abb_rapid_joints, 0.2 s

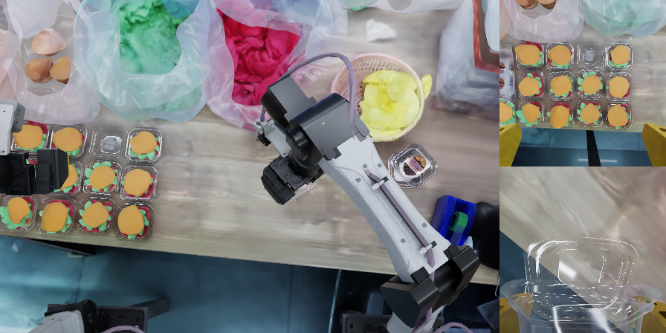R joints 36 113 116 -94 -4 -5, 289 -87 195, -5 5 -100, 65 -75 -7, 75. L joints 12 78 97 -84 7 12, 275 350 300, 43 -2 -90, -1 -100 1, 94. Camera 107 -8 953, 25 1 -97, 3 -100 0
T_ROB_R: MoveAbsJ [35.7,113.5,116.3,-93.6,-3.6,-5.0], vmax, fine, tool0;
T_ROB_R: g_MoveTo 75.4;
T_ROB_L: MoveAbsJ [12.4,77.6,97.1,-84.5,6.7,11.6], vmax, fine, tool0;
T_ROB_L: g_MoveTo 94.0;

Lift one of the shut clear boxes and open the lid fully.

T_ROB_R: MoveAbsJ [45.1,116.7,119.8,-91.9,-0.5,-29.3], vmax, fine, tool0;
T_ROB_R: g_MoveTo 73.1;
